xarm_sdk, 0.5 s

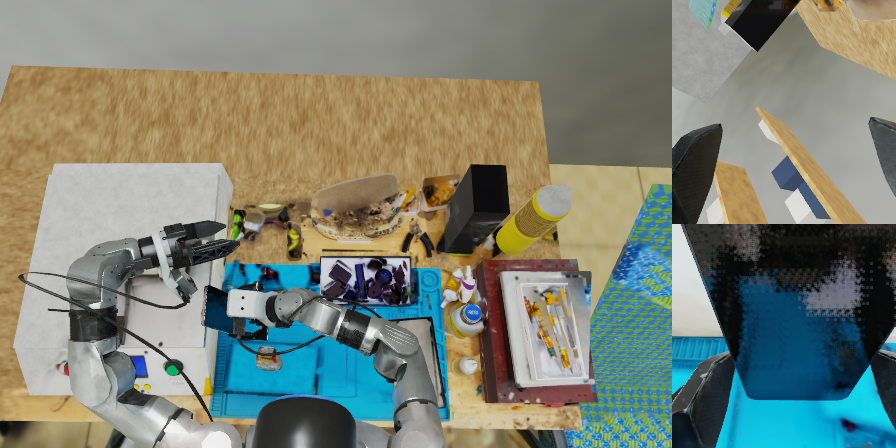R 242 179 56, -2 81 -58, 100 2 0, 73. L 334 159 269, 37 -89 -28, 60 45 -66, 82. Camera 78 -22 1034, 34 1 -94, 3 -100 0
right.set_servo_cartesian([241.6, 178.6, 55.7, 179.9, -54.5, 91.4])
right.set_gripper_position(751)
left.set_servo_cartesian([334.0, 159.3, 269.4, -112.8, 44.1, -174.0])
left.set_gripper_position(843)

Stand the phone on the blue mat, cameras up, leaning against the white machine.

right.set_servo_cartesian([240.1, 180.7, 55.8, 179.7, -54.6, 92.1])
right.set_gripper_position(324)
left.set_servo_cartesian([334.0, 159.2, 269.2, -112.7, 44.2, -174.0])
left.set_gripper_position(850)
